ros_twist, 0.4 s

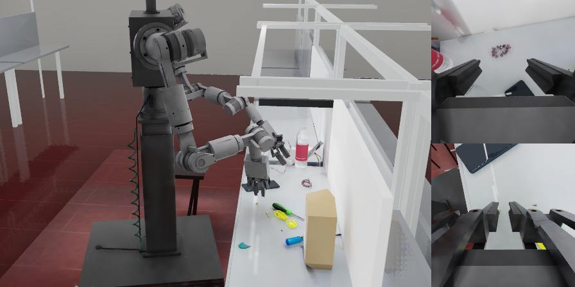R 463 -203 60, 19 38 -91, 90 -43 1, 17. L 629 -4 113, 55 -26 -79, -43 -90 0, 74. Base. Camera 48 -1973 936, 12 93 -34, 99 -13 0

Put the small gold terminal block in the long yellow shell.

right_twist: {linear: {x: -0.020, y: 0.027, z: -0.063}, angular: {x: 0.03, y: -0.02, z: -0.20}}
right_gripper: {position: 0.020}
left_twist: {linear: {x: 0.000, y: 0.000, z: 0.000}, angular: {x: 0.00, y: 0.00, z: 0.00}}
left_gripper: {position: 0.074}
cmd_vel: {linear: {x: 0.000, y: 0.000}, angular: {z: 0.000}}
